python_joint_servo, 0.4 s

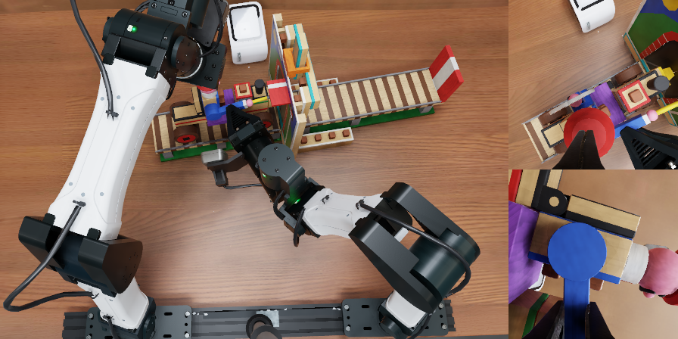R joints 45 105 40 57 17 -101, 380 55 180, 88 46 -10, -3 25 97, 13. L joints -19 106 118 -74 -1 -2, 409 100 295, 44 -16 -88, -33 -94 1, 0. Camera 22 33 910, 31 -2 -95, -3 -100 1
right.servo_j([0.778, 1.839, 0.704, 0.990, 0.288, -1.761])
right.gripper.move(0.013)
left.servo_j([-0.334, 1.853, 2.052, -1.297, -0.010, -0.030])
left.gripper.move(0.000)

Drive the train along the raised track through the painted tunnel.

right.servo_j([0.787, 1.792, 0.734, 0.879, 0.305, -1.864])
right.gripper.move(0.006)
left.servo_j([-0.334, 1.853, 2.052, -1.297, -0.009, -0.029])
